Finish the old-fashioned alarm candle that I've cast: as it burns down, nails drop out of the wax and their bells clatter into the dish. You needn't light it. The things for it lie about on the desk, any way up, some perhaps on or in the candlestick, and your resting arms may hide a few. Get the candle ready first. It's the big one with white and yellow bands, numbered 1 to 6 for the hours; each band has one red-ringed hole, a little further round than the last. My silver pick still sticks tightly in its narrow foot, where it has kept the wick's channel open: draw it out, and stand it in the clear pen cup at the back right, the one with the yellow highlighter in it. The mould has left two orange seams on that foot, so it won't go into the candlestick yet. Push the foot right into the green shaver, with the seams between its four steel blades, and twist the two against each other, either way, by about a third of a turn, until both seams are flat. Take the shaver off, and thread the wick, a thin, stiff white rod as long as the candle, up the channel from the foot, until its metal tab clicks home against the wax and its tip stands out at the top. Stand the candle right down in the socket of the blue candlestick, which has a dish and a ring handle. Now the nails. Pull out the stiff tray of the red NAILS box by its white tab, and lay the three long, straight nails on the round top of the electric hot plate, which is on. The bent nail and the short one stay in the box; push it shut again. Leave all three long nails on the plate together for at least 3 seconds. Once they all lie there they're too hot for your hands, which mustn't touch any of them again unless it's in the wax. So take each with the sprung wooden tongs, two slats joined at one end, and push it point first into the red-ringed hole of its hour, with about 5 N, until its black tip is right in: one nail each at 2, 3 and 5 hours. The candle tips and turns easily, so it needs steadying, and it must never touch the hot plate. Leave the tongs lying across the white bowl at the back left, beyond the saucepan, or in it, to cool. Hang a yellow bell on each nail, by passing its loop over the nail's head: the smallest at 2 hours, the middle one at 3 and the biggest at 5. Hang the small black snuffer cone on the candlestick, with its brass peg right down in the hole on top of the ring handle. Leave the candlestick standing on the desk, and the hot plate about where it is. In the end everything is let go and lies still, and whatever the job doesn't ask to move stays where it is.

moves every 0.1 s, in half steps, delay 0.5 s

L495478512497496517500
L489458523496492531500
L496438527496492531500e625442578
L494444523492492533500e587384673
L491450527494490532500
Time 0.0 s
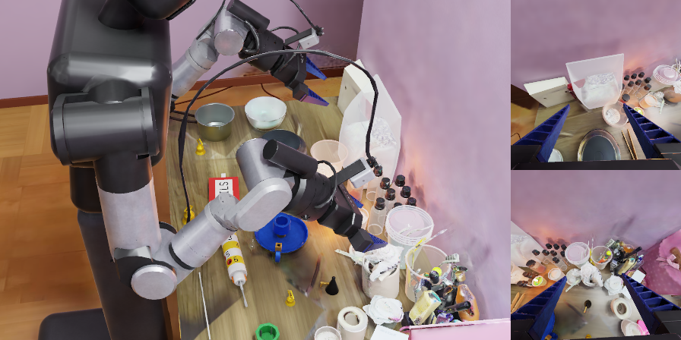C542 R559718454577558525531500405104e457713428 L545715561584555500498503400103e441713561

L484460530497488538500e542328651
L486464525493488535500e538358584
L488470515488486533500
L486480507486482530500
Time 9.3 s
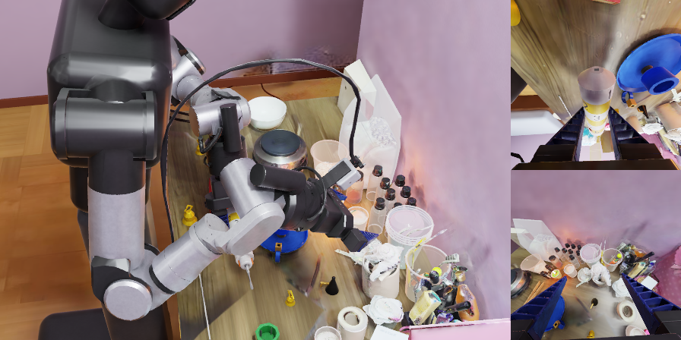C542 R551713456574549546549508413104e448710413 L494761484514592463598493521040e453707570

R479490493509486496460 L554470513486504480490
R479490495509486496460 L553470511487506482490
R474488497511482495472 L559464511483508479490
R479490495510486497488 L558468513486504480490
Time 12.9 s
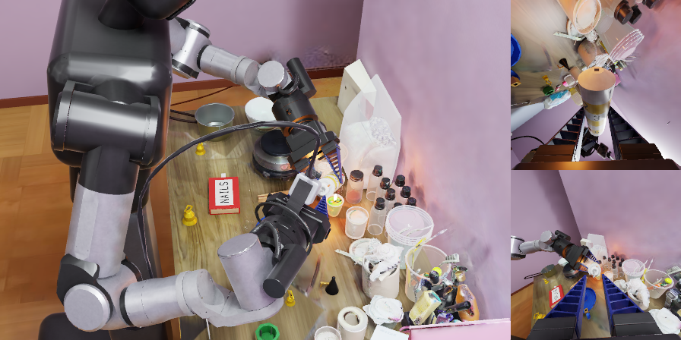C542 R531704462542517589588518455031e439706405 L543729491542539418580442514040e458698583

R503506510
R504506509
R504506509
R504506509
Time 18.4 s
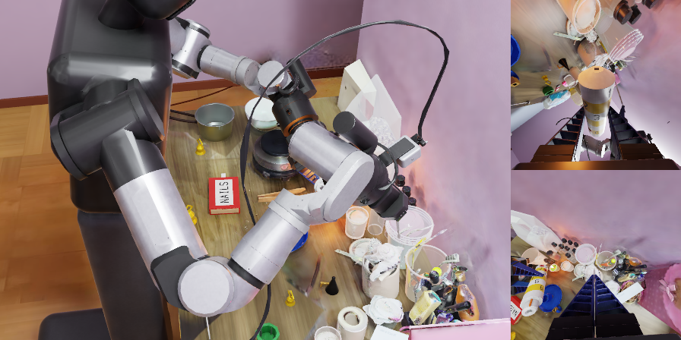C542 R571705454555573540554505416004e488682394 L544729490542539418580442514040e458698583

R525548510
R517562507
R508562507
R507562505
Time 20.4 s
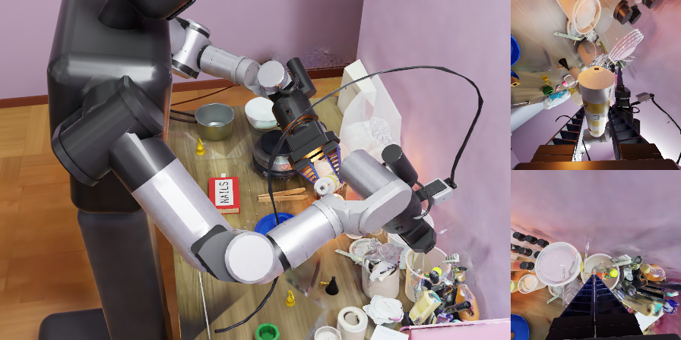C542 R588740459553580529548500412004e496688411 L544729490542539418580442514040e458698583

R501500502500500500515
hold
hold
hold
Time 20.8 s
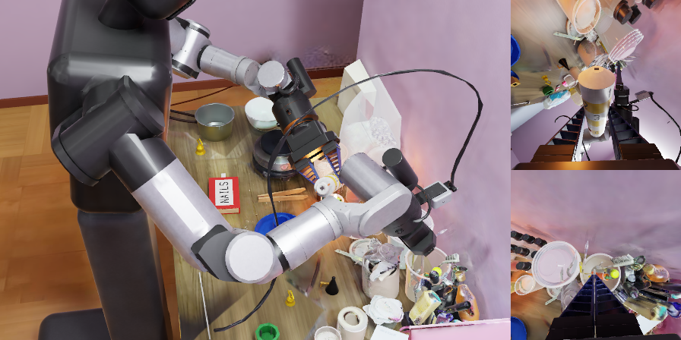C542 R588742459553580529548500412009e496689411 L544729490542539418580442514040e458698583

hold
hold
hold
hold
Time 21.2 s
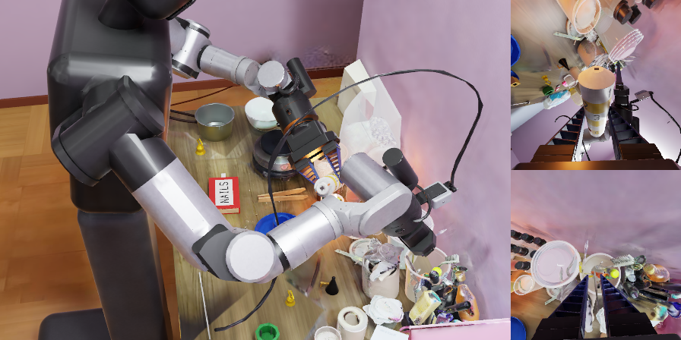C542 R588742459553580529548500412024e496688411 L544729490542539418580442514040e458698583

hold
R485466492
R468432485
R455438482504498491500
R441464485508494485500
R436482485507494487500
R439492486507500487500
R435506486507502487500
R429514484505502488500
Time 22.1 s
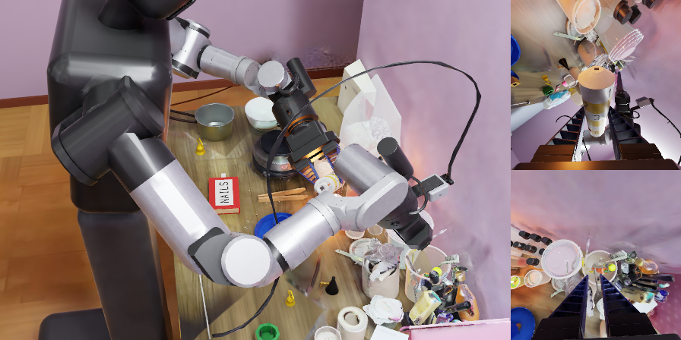C542 R581732457555578531548500413024e490689404 L544729490542539418580442514040e458698583

R456506488503502492500
R457510490503504492500
R448514486505506488500
R431524483506504490500
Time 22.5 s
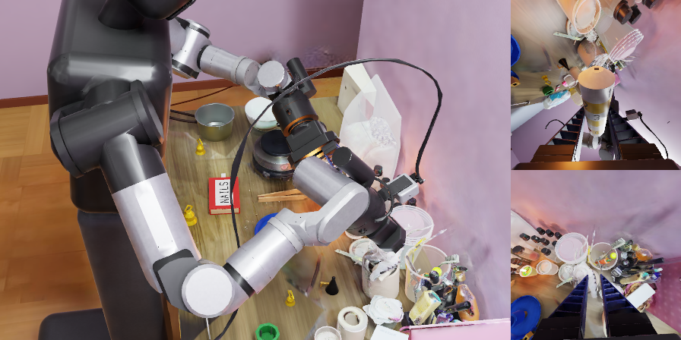C542 R569732454561571535549500413024e477693397 L544729490542539418580442514040e458698583

R458512488504504494500
R458514488502504495500
R449516483504506489500
R434528480504506489500
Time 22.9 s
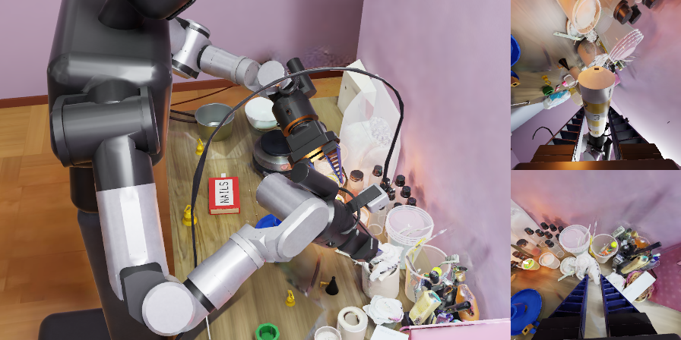C542 R559734452567566535546499411024e462697393 L544729490542539418580442514040e458698583

R458516488504504494500
R459518485502504495540
R450520480504506489540
R435532477504508491532
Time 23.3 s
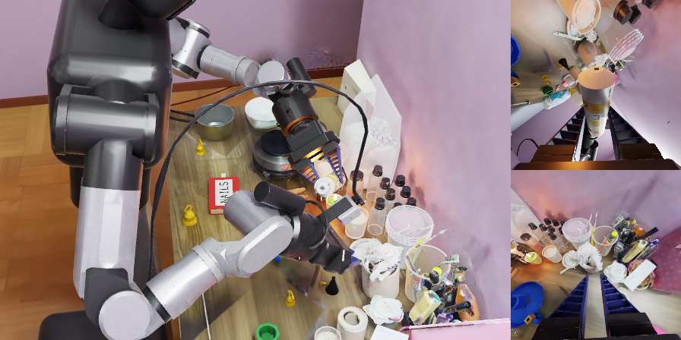C542 R549738449572560534543499410024e445698393 L544729490542539418580442514040e458698583

R458522488503504496514
R459524485503504496505
R451526478502506490500
R436542472503508492500
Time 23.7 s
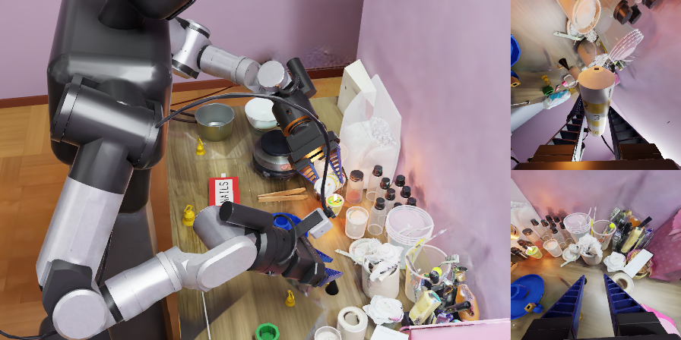C542 R539742445578554533540498408057e428696395 L544729490542539418580442514040e458698583

R460526482503504496500
R461528481501504497500
R454528476503506492500
R437544469504508494500
